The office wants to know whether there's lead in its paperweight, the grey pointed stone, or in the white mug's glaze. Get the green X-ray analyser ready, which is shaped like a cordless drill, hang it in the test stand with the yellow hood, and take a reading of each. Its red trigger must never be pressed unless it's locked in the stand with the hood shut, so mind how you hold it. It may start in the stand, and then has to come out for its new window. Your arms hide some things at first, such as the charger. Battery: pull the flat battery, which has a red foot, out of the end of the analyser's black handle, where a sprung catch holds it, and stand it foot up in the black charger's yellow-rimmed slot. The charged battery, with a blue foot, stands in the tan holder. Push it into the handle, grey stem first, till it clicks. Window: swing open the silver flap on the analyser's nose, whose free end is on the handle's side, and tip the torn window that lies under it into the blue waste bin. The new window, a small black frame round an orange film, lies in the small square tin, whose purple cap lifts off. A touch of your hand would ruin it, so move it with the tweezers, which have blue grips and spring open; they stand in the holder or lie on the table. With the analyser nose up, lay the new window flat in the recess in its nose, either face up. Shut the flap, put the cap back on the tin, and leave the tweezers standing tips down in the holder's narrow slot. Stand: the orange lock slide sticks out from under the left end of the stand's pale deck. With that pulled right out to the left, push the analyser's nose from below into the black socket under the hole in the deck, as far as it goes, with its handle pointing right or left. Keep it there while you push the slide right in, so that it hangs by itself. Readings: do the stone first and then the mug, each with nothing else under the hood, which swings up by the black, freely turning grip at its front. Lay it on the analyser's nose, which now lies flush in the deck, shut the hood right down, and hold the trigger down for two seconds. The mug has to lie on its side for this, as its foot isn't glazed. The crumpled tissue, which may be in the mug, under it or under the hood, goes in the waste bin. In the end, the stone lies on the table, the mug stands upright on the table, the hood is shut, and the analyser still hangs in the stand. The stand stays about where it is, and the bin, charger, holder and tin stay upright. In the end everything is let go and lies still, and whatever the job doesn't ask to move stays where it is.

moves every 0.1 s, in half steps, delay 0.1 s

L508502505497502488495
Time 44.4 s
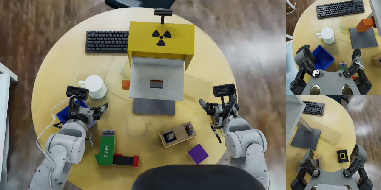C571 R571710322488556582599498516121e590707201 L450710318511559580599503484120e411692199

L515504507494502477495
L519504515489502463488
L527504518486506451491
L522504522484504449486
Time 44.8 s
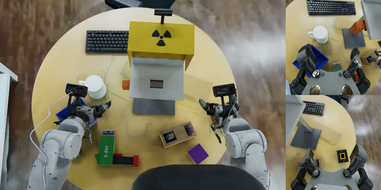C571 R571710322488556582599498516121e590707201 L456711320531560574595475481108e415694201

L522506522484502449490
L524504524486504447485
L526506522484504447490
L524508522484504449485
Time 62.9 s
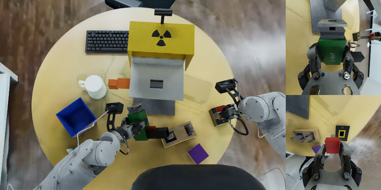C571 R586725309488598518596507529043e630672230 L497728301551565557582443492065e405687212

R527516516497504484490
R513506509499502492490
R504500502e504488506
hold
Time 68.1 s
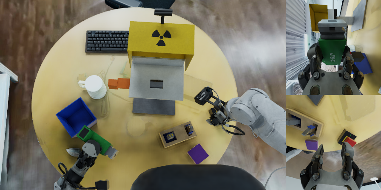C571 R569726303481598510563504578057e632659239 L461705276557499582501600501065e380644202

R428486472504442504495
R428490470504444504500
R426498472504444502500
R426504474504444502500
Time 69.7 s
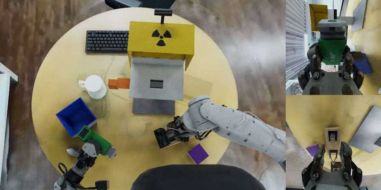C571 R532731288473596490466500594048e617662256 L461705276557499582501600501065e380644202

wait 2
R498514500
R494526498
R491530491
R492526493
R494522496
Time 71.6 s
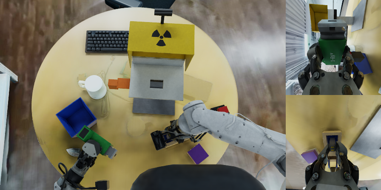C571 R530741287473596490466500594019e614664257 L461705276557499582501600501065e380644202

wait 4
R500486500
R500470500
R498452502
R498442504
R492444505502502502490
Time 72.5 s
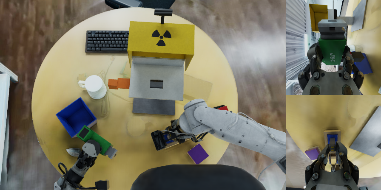C571 R530733286474596490466501594019e614661258 L461705276557499582501600501065e380644202

R483448509502506502490
R446470518500522500490e465482531
R410490527502538500490e436498545
R390508526500544500490
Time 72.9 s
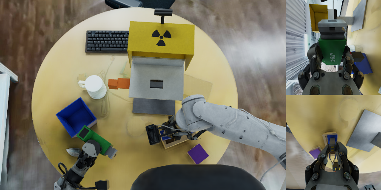C571 R520727290472596496483500599019e608659263 L461705276557499582501600501065e380644202

R382518525498548500490
R382526523498550500490
R384530523500550502490
R408530519500540500490
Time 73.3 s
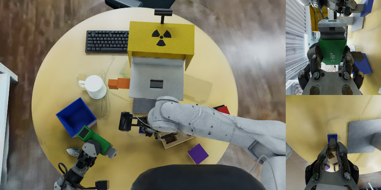C571 R497732296472596506522500598019e590664269 L461705276557499582501600501065e380644202

R427528512500530500490
R459532509500516500490
R484538501e480504500
R500536500e494500500
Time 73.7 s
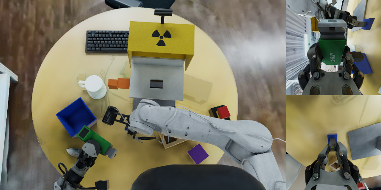C571 R487739298473596510534500594019e578667270 L461705276557499582501600501065e380644202

R500530500
R498514500500502500528
R498506498500502500528
R498500500500500500522
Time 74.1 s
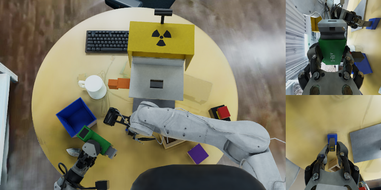C571 R488742298474596510535500593041e577668270 L461705276557499582501600501065e380644202

R498500500500500500505
hold
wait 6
R506476496
R512454495
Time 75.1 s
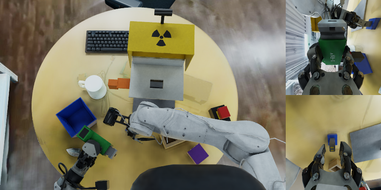C571 R488741297474596510535500594045e579667270 L461705276557499582501600501065e380644202

R529450490502492500500
R543458483502484498500
R581482464500468494513
R610500450503456492513
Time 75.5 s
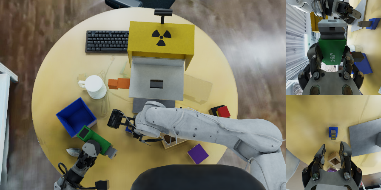C571 R497733293474596507522499598050e589663269 L461705276557499582501600501065e380644202

R629512442503452490517
R627510440503452490511
R627510442503452490516 L519498510500498500490
R627510442503452490511 L539496519500494500490
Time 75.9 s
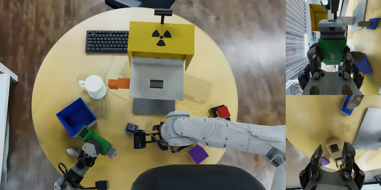C571 R523736281480598501485496599071e609658262 L462705277557500582500600500065e381648202

R629510444503454490515 L577488536502486498490
R629510444501454488511 L607484548504482498490
R620510457499458488510 L622476553504482494490
R608508472499464492505 L618478555502480494490
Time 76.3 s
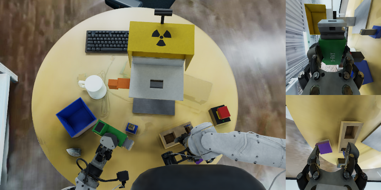C571 R549739270488599496451498587088e626653250 L481704286546500589499600501065e388665202

R575504488498478494500 L604488550502482496490e593628511
R549504494498490496500 L591500543500486498490e595604515
R520500498500494498500 L560508531498490498490
R508500499 L539506519500494498490
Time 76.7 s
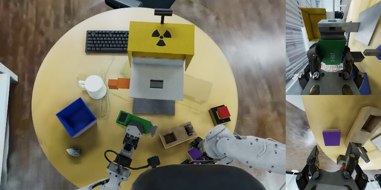C571 R560739269492600495442500581090e632650243 L499703294537499593501600501065e403686205

Re497486508 L517508507
Re497486508 L508504501e505502512
Le499498512
hold
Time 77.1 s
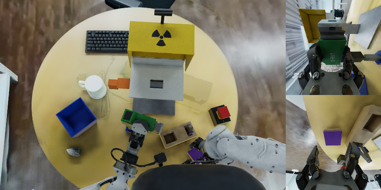C571 R560739268493600494442500581090e632649243 L501704295535499594501600501065e407689207

hold
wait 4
R498516500 L500516500
R498530500 L500534498498502502490
R502544496 L500546496
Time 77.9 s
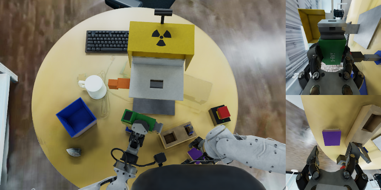C571 R560742269492600495441499581090e632650244 L501707295536499593500600501065e407689207

R502550496 L500550496
R502534494 L500538496496502502490e499498518
R502522494e493492514 L502526498e498496522
R500518498e493488515 L502524502
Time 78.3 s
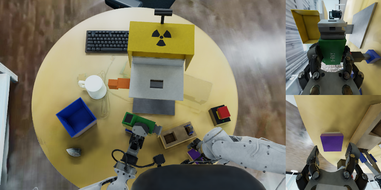C571 R560749268492599494442500581090e630652245 L501715295537501593500600499065e408690208

R504516502 L500530500
R502508502500500500460 L502524498
R502504500500502500460 L502518498
R502502498500502500463 L502516498e503500518
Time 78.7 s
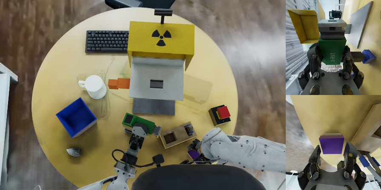C571 R560751269492600495442499581068e629651247 L500720295536501593500600499065e408690210

R502502498498500500473e495484512 L502514498e500498522
R502502498498500500473e493480514 L502516498
R504502498500500498473 L500518498
R504502498 L500516500
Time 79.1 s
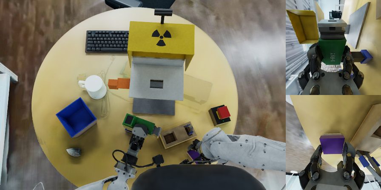C571 R560751269492600495442499581068e629649248 L500722295537500593500600500065e409690212

R502502498 L502510498
R502502498 L500510498e501498510
R504502498 L500510498e499498510
R504502498 L500510496
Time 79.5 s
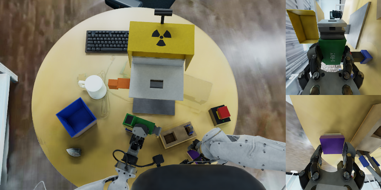C571 R560751269492600495442499581068e628649249 L501722295537499593500600501065e409690213

R502502498 L500510496
R502502498 L500510496
R504502498 L498510496
R504502498 L498510496
R502502498 L500510496
R502502498 L500510496
R504502498 L498510496
R504502498 L498510496
R502502498 L500510496
R502492498 L500490496
R502480498 L498470496
R502466500 L498454496495500490490
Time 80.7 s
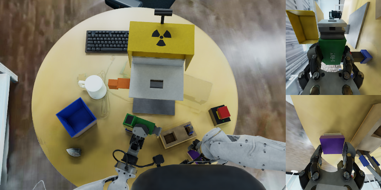C571 R560749268493600494442500581068e629648248 L500720295537502593499600499065e408689213

R502456502 L496448498492500479490
R525462518504502502490 L492460495487500465490
R548472532506504502490e529470462 L489472491482502452490
R575492546506506500490e532474454 L487482489478502450490
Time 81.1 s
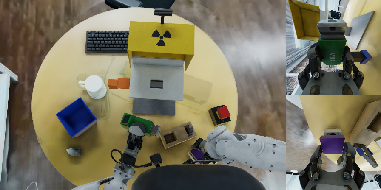C571 R564742271491600496442498582068e633645244 L499714293537503593523596487065e404686212

R592504555506504500490 L485484491478500450490
R579528544498502498490 L487490489478500450490
R554544528492498495490 L487496487480500450490
R525550512494498498490 L487504487480500452490
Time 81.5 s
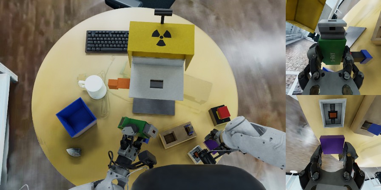C571 R579747280492600496441498581068e635643239 L495714291538506592557577472065e400683210

R512552501e482498531 L487512487478500452490
R504544494e481494533 L487522483478500452490
R508532499 L487528483478500452490e500504448
R504516500500500498523 L485540483478500452490e507510434
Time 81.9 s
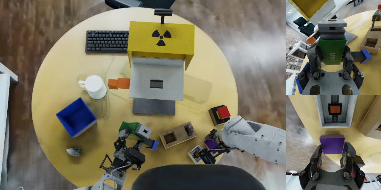C571 R580755280492600495442499581068e633643244 L493719288541508591579546460065e398681207

R502508498498500498523 L477544484478496450490
R500502498498500500519e491486513 L481542487479496456490
Re491480515 L485538489481498458490
R504500500 L490526493488498469490
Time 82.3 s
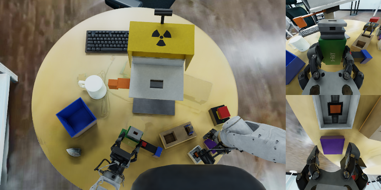C571 R580756280492600494441500581090e631642246 L490728285542510590590509457065e400683197

L492516495493498481490e512508475
L498502498499500490490e507504483
Re496492506
Re496492506 L500494502
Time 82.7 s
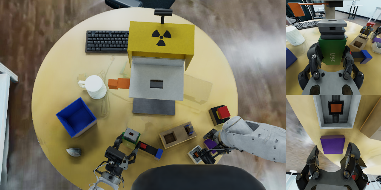C571 R580756280492600494442500581090e631641247 L489731285542509590591501458065e401684194

L502494500
L502494500
L502496500
hold
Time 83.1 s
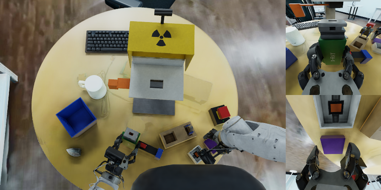C571 R580756280492600494442500581090e631639247 L489730285542509590591500458065e401684194

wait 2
R500476500
R500454500
R478436496503510508500
R454430492503520516500
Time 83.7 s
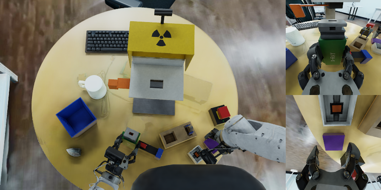C571 R579749279491599494444499583090e633637244 L489730285542508590591500458065e401684194

R423424484502532528491e521478463
R403418481501540534491e521484459
R393424482497542534488
R384430491498542532493
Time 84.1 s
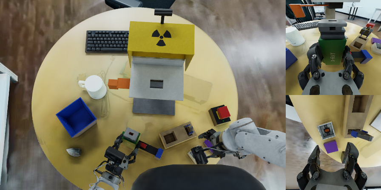C571 R560733275467594500472491596079e636634239 L489730285542508590591500458065e401684194

R382436499496538530491
R379440503494536530494
R377444507492536527490
R377448505490536527493e466520552
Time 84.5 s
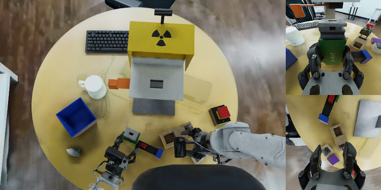C571 R535721277449585509505492600068e633634244 L489730285542508590591500458065e401684194

R375448504490534527491e462530555
R373448504488536527494
R385452503490530525500
R400458500492526521500
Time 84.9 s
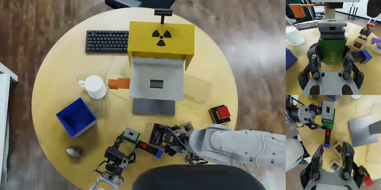C571 R510710280437575519533503594060e624638255 L489730285542508590591500458065e401684194

R432472501493518514500
R454482496495508510500e477528518
R480492502498506506500e492522505
R492498497
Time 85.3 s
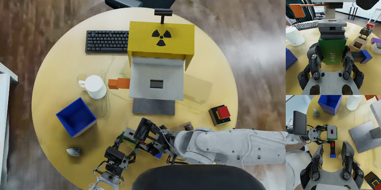C571 R500706280434571523541509591060e618641260 L489730285542508590591500458065e401684194

hold
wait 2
R492510503
R484520505
R475528508
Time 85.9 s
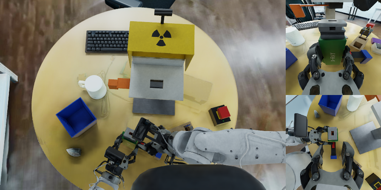C571 R498707281433571523542510590060e616643262 L489730285542508590591500458065e401684194

R471534508
R477530506
R486524503
R494512504500498498494
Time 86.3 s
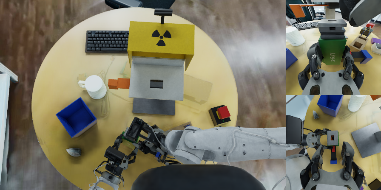C571 R494713282433571523542510590060e612646265 L489730285542508590591500458065e401684194

R498506502500498498494
R500502500500500500488
R500500500500500500488
R502500500500500500488
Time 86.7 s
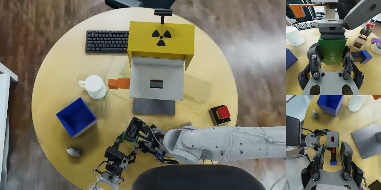C571 R493713282434571523541510591046e611646265 L489730285542508590591500458065e401684194

R502502500500500500488
R502502500500500500488
R500502498500500500488
R500502498500500500488
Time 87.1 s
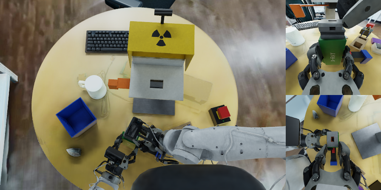C571 R493713282433571523541510591035e611646265 L489730285542508590591500458065e401684194

R502500500500500498494
R502500500500500498494
R502502500500500500494
R502502500500500500504
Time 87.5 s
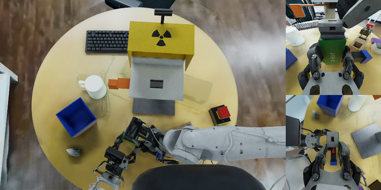C571 R493713282434571523541510590035e610646265 L489730285542508590591500458065e401684194

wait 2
R496484504
R491466507
R479454516
R466448521 L498506500
R452454524 L502506496
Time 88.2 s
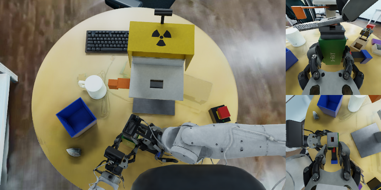C571 R491708284435573522542511590035e608644267 L488730285541508591591501459065e401684194

R444460528504498504500 L504502494
R442480526 L508498495
R442494524 L510492495
R455510513500498500504e459524515 L504494500
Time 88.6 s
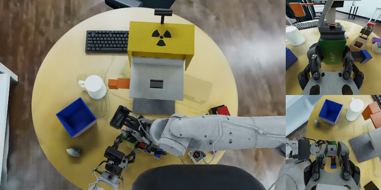C571 R480703290434571523542510590030e600644271 L489731285542509590591500458065e401684194

R465514509e467526510 L502496500
R482512505500500500535
R494504502500500500537 L502496500
R500500500500500500524
